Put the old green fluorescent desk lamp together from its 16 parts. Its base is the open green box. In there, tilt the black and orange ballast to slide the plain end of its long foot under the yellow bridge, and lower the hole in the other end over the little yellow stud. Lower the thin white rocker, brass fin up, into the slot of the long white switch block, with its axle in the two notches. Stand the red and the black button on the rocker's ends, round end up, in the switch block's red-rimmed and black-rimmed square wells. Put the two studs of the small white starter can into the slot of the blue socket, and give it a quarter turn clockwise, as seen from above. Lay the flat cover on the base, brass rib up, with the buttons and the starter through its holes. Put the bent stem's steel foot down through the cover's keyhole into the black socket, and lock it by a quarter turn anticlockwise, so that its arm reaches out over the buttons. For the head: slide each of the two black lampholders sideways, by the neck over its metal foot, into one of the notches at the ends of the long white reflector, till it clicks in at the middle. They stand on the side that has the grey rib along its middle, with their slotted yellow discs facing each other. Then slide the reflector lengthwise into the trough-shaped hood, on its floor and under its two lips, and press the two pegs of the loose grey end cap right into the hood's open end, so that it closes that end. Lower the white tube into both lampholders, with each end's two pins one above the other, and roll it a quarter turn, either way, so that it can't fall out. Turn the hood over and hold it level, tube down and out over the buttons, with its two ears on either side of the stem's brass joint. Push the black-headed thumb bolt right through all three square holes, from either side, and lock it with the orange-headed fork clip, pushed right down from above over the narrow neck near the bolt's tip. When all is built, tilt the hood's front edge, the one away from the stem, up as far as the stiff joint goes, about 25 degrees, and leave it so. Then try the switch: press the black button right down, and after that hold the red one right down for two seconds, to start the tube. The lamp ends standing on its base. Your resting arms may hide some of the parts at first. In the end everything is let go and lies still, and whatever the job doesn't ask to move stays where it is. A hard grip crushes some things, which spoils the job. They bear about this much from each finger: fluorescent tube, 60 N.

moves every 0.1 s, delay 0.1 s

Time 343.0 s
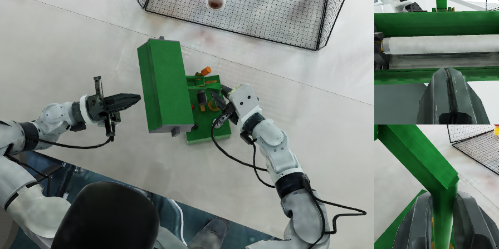C575 R514690324437526574576500565017e553662247 L476677313596483520479499598000e410655281

hold
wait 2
R501500501500501499514 L488498506498497506500
R502500501500501500509 L477495511496494513500
R502499502500501500505 L498504508492491522500
R500497502 L527518499487490528500
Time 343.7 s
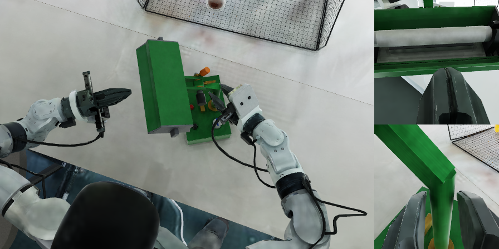C575 R515691324437527573576501565025e553662247 L473675317595500530470500595000e410651280

R500497502 L550538489487492528500
R500497502 L555548485490493525500
R503496500 L556551484494495519500
R504495497 L553546487497494515500
R507494493 L544542491498494511500
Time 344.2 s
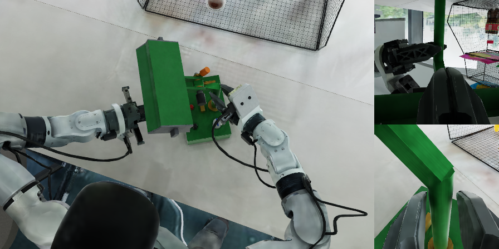C575 R516690324438527574577500564025e553661246 L497697309587536534463503593000e419651287

R507494490 L536537495499494508500
R508494488 L524526503501494505500
R508494488 L518517503502496503500
R518494472501500504500 L510505505502497501500
R530494456501501507500 L505499504
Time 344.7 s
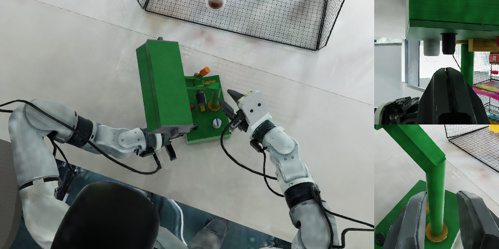C575 R524689315439527574578501563025e556657237 L506708307582544537458501591000e432657294

R536494446502500506500 L503496503
R533492445504498505500 L503495502
R530494451504498501500 L504495502
R528495457504498499500 L504495502
R521497469502497497500 L503496502
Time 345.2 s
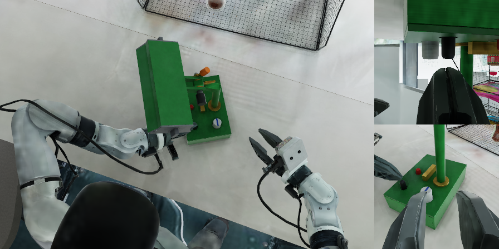C575 R538688294437524574576502565025e557652224 L506708308582543538457501590000e433657295

R518500477501497496500 L502497501
R510502487 L501498500
R507503493 Le504496501
R504503496 Le504496501
R504504497498502501500
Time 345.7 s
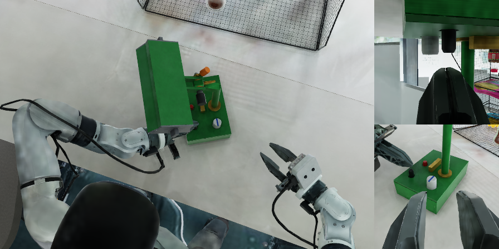C575 R541686289435524572574498568025e557650221 L507707308582542538458500591000e433657295

R504504497498502501500 L498503501
R504504497498502501500
R503503498
R502502499
hold
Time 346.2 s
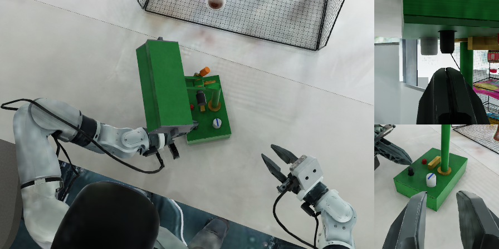C575 R542687288436525572575499567025e557650221 L506707308582543539457500590000e434656295

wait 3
L500501500500500501500
L500502500
L499503500500500503500
L499503501499500503500
L499505501499500504500
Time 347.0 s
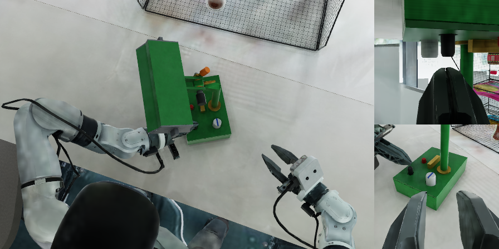C575 R542687288436525573575500566025e557650221 L506708309581544539457500590000e434656295

L500506500498500504500
L500506500498500504500
L500507500498500504500
L500507501499500504500
L500506501499500504500
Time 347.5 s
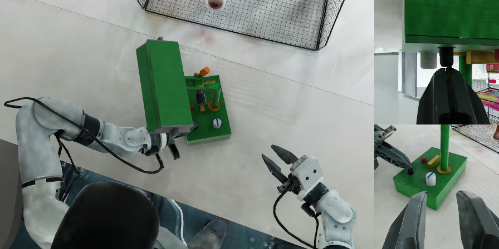C575 R542687288436525573575500566025e557650221 L506711308578551537457500590000e435656295

L499506500
L498507499
L497508499
L496509499
L496509498
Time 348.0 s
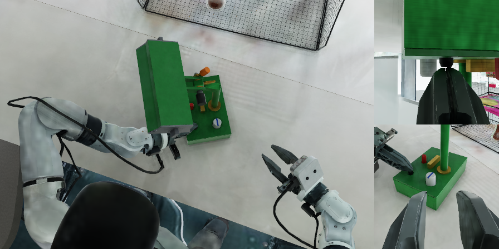C575 R542687288436525573575500566025e557650221 L506712309578550538456500590000e436656295

L496508498
L496508498499501503500
L496508498499501503500
L496508498499500503500
L496508498499500503500
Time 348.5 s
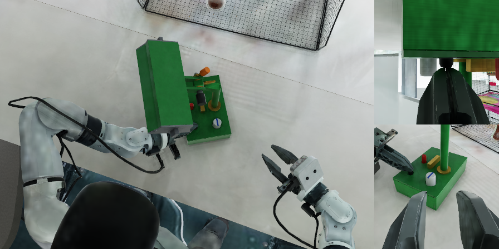C575 R542687288436525573575500566025e557650221 L506712309578549537457500590000e436657295

L496508498499500503500
L497506498
L497506498
L497506498
L498505498
L497505498
L497506498
L498505498
L497505499
L497505498
L498505498
L497505498
L498495499501500498500
L500484499503500494500
L499481505503500493500
L502478511503500491500
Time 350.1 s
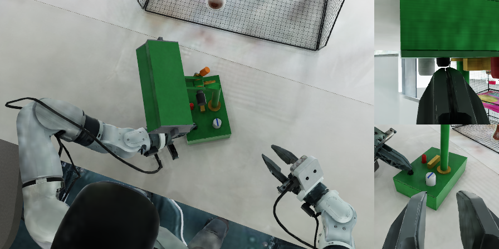C575 R542687288436525573575500566025e557650221 L504712309578549539456499590000e435657295

L504480518503501492500
L504483521503501494500
L503486522502500495500
L504486516502499495500
L504486514502499495500
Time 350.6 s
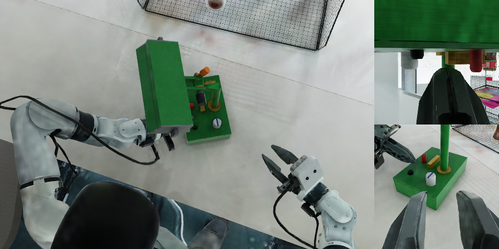C575 R542687288436525573575500566025e557650221 L503711315580547538457500590000e433656295

L504486513502500496500
L504486514503500496500
L504486514503499496500
L504485514503499495500
L504485514502499495500
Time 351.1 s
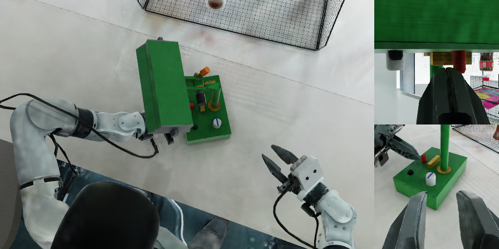C575 R542687288436525573575500566025e557650221 L502711318580547538457500590000e432656295

L504485512502500495500
L504486509502500496500
L505486508503499496500
L505486508503498496500
L505486508503498496500
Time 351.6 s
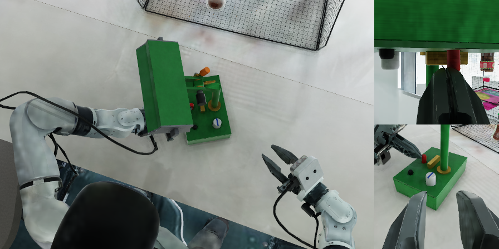C575 R542687288436525573575500566025e557650221 L502711319581547536459501591000e432656295

L505486508503498496500
L504487507503498496500
L503488507503499496500
L502491506502499497500
hold
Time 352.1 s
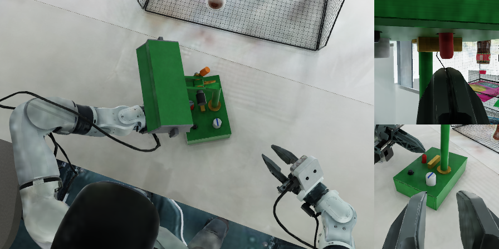C575 R542687288436525573575500566025e557650221 L503707322581542540456499590000e432655295

L500503496
L501503495
L500503496
L500502497
L500502498
L500502498
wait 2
L500503499
L500504500499500502500
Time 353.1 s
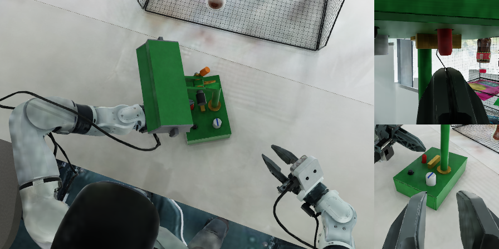C575 R542687288436525573575500566025e557650221 L504707321581543539457500590000e433655295

L500504500
L500505500499500503500
L501504501499500503500
L500505502499500504500
L499505503499499504500
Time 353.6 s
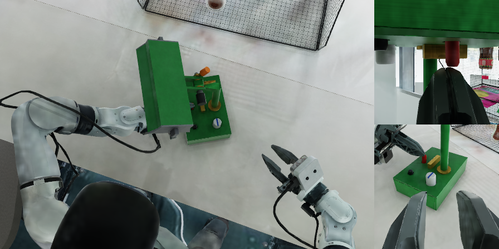C575 R542687288436525573575500566025e557650221 L504710320580547537458500591000e434655295

L499505504499499504500
L500505503499499504500
L500505504499500504500
L499506503
L497506502
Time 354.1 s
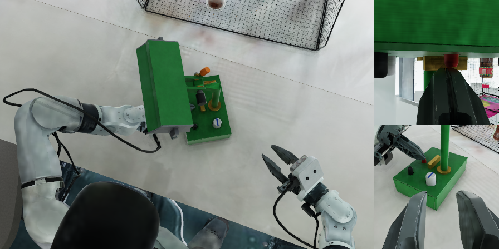C575 R542687288436525573575500566025e557650221 L504712321578551536458501591000e435655295

L496508501
L495510500
L495511500
L494512499
L494511499500499503500
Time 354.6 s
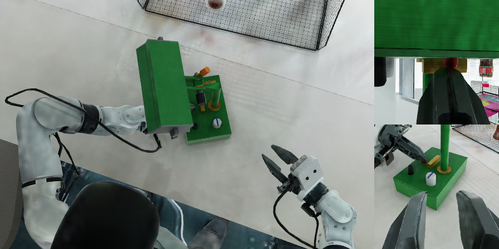C575 R542687288436525573575500566025e557650221 L504712321579549536458501591000e435656295

L494511499499499504500
L494511499499499504500
L494511499499499504500
L494510499499500504500
L494511499499500504500
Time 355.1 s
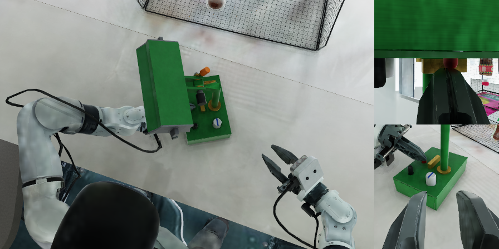C575 R542687288436525573575500566025e557650221 L504712321579549537458500591000e435657295

L495510499499500504500
L495509499499500503500
L495508499499499503500
L496508499499499503500
L495508499499499503500
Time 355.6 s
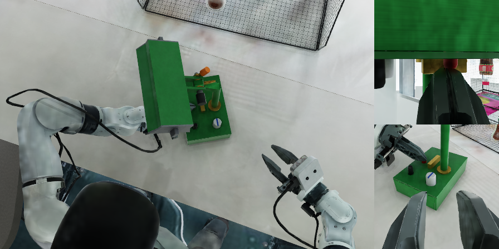C575 R542687288436525573575500566025e557650221 L505713321579548537458500591000e435657295

L495507498498500503500
L495508498498500503500
L495508498498500503500
L495507499498499503500
L495508499498499503500
L495508498498500503500
L495507499
L495508498
L495508499499499503500
L495508499499499503500
L495507499
L495508498
L495508498
L495507499
L495507499
L495508499498499502500
L495507499
L496507499
L495508498498500503500
L495508498498500503500
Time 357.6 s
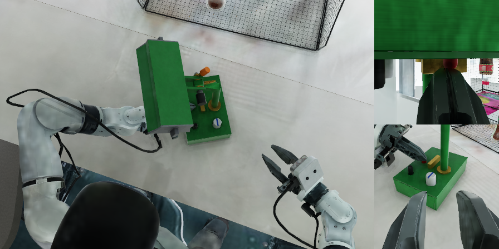C575 R542687288436525573575500566025e557650221 L505713321579549537458500591000e435656295

L495508498498500503500
L495508499499499503500
L495508499499499503500
L495507499498500503500
L495507499498500503500
L495508498498500503500
L495508499499499503500
L495507499499499503500
L496505499498499503500
L497503500498500503500
L498501502
L499499502
L499498501499499501500
L499496501500499499500
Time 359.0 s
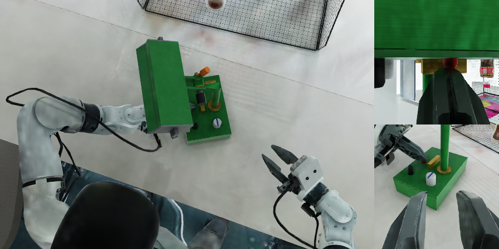C575 R542687288436525573575500566025e557650221 L504713321578551536458500591000e435656295

L499494501
L499492501501499498500
L500491501501499497500
L501490501502500496500
L502484501504500493500
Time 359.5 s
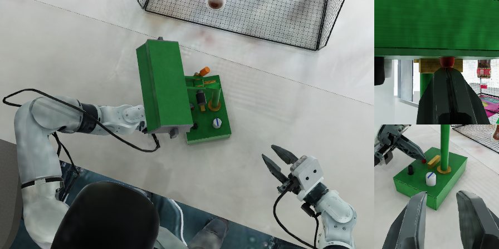C575 R542687288436525573575500566025e557650221 L503712321577551537457500590000e434655295

L503477501506500488500
L504480501505501490500
L507481501504501492500
L507485502502501494500
L506486502502501495500
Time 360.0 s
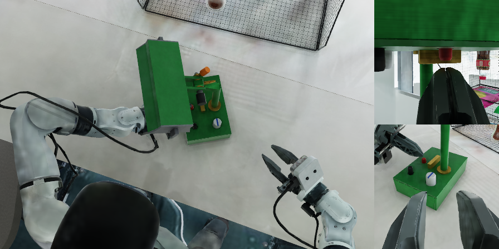C575 R542687288436525573575500566025e557650221 L502710321580546538457500590000e432656295

L506486503502500495500
L506486502502500495500
L505488503502500496500
L504491501502501497500
L502495501
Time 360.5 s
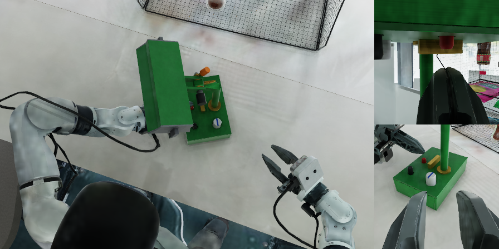C575 R542687288436525573575500566025e557650221 L503708321582542539457500590000e432656295

L501497500
hold
hold
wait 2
L491500496500500500530
L481501491499500500530
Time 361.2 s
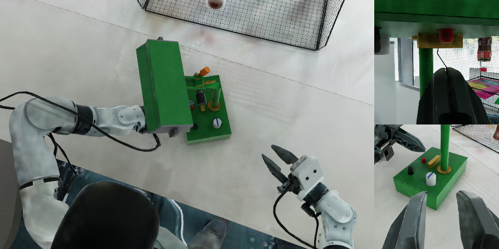C575 R542687288436525573575500566025e557650221 L502706321582541539457499590018e429655293

L469502484499500500521
L463504478
L463505477
L467507476
L476507480
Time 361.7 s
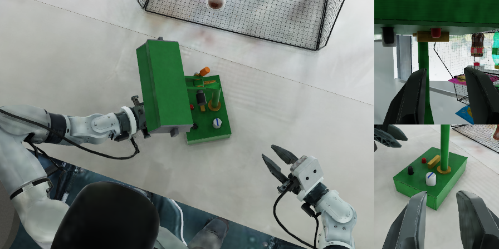C575 R542687288436525573575500566025e557650221 L487705315582540541456498590030e420653289

L483507484498502501500
L491507489498502501500
L495507493
L498507494497500502500
L497507495497500502500
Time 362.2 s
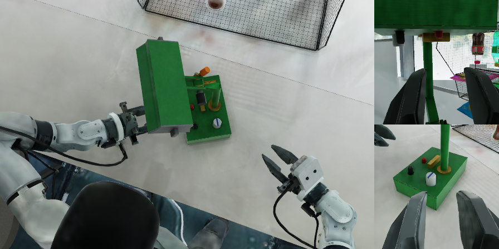C575 R542687288436525573575500566025e557650221 L484705313583539540457498590030e416652286

L497507496497500502500
L497506497
L498505498
L498504498
L499503499
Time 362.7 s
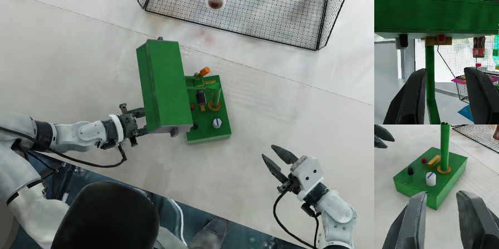C575 R542687288436525573575500566025e557650221 L484706312582541539457499591030e416652286

hold
hold
hold
hold
hold
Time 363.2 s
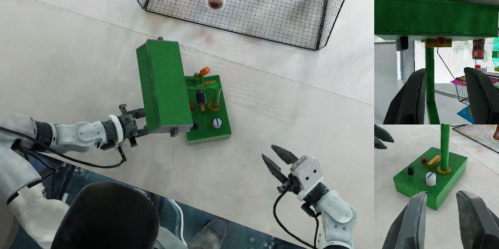C575 R542687288436525573575500566025e557650221 L484707312582542539457500590030e416652286

hold
hold
hold
hold
hold
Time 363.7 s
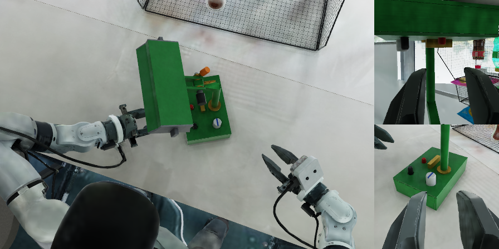C575 R542687288436525573575500566025e557650221 L484707312582542539457500591030e416652286

hold
hold
hold
hold
hold
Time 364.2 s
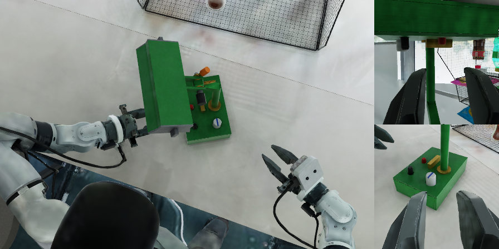C575 R542687288436525573575500566025e557650221 L484707312582542539457500591030e416652286

done
